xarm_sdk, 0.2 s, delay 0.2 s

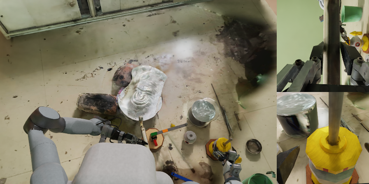R 338 -545 144, 87 -8 -49, -10 -100 0, 101. L 286 -79 280, -27 -96 0, 0 0 -100, 26. Camera -7 -37 1476, 45 1 -89, 5 -100 2
right.set_servo_cartesian([338.0, -545.0, 144.0, 179.9, -60.4, -5.5])
right.set_gripper_position(845)
left.set_servo_cartesian([286.5, -79.1, 280.1, -89.8, 0.2, 164.5])
left.set_gripper_position(215)

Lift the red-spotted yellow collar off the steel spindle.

right.set_servo_cartesian([343.7, -546.4, 139.2, 179.9, -60.0, -5.1])
right.set_gripper_position(511)
left.set_gripper_position(0)
